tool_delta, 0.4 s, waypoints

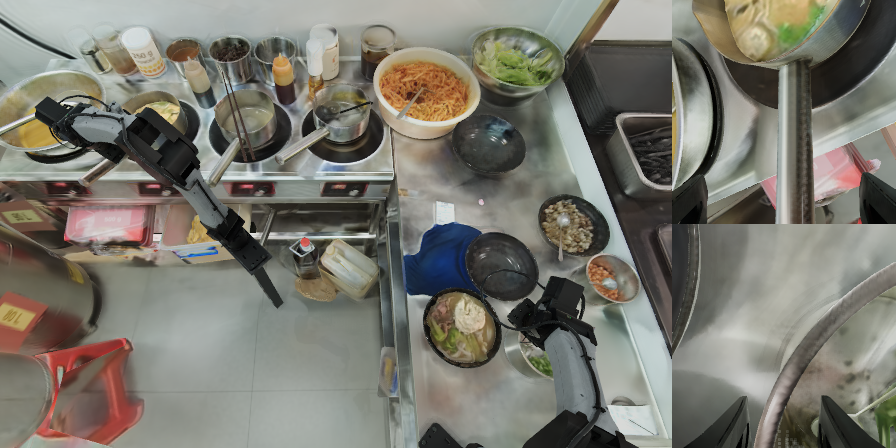R 474 890 158, 25 95 20, 64 -1 -76, 35. L -636 790 644, -25 80 55, 75 52 -41, 77. Camera 965, 0 90 44, 100 0 0

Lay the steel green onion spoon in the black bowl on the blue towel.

R504499489501500499501 L500500500500500500501
